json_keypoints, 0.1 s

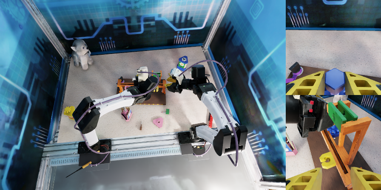R 273 -158 232, 44 78 -44, 88 -48 2, 31. L 349 -15 214, 93 3 -37, 3 -100 0, 20. Camera -185 9 982, 46 -2 -89, -9 -100 -2
{"right": {"points": [220.3, -251.6, 285.0, 250.7, -145.7, 231.2, 295.4, -170.3, 232.2]}, "left": {"points": [237.0, -18.5, 258.3, 349.1, -34.9, 214.3, 347.9, 4.8, 214.3]}}

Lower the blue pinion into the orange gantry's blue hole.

{"right": {"points": [220.6, -251.8, 285.1, 250.7, -145.7, 231.3, 295.6, -170.3, 232.2]}, "left": {"points": [236.7, -19.0, 257.1, 348.8, -41.2, 212.2, 347.2, 10.8, 212.6]}}
